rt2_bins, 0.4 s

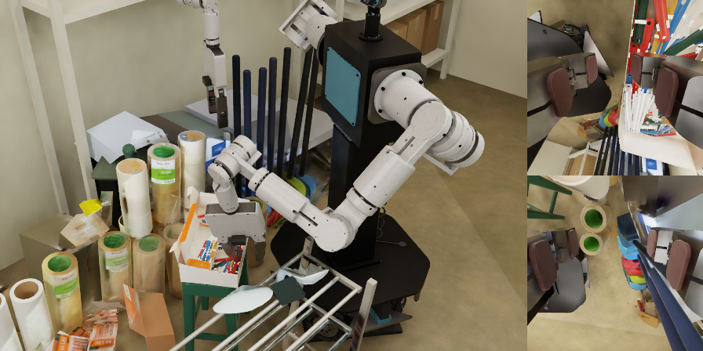R 352 -445 661, -2 0 -100, -2 -100 0, 101. L 421 109 464, -26 -26 -93, 88 -45 -12, 59. Camera 862 1478 1755, -28 -78 -56, -94 34 0

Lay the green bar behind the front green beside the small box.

0 128 128 128 128 128 128 0 128 128 128 128 128 128 101
